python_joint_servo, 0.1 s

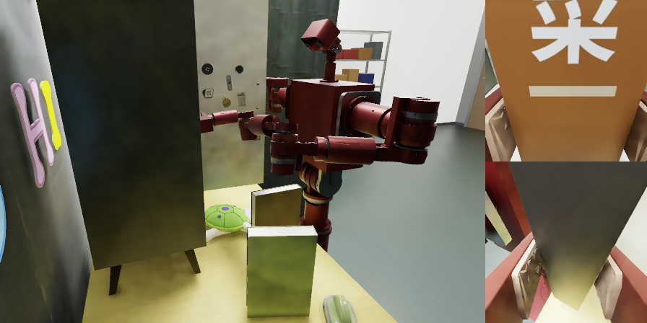R joints -2 34 32 -111 152 80 -51, 207 -212 533, -41 79 -45, 89 46 0, 27. L joints -2 113 11 -67 -12 88 -100, 595 -37 455, 100 0 -9, 0 -100 -1, 42. Camera 680 926 677, -32 -88 -34, -94 34 0
right.servo_j([-0.038, 0.597, 0.558, -1.931, 2.650, 1.395, -0.885])
right.gripper.move(0.027)
left.servo_j([-0.041, 1.964, 0.196, -1.172, -0.203, 1.535, -1.743])
left.gripper.move(0.042)

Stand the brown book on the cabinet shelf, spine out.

right.gripper.move(0.000)
left.servo_j([-0.037, 1.961, 0.219, -1.175, -0.206, 1.529, -1.764])
left.gripper.move(0.060)
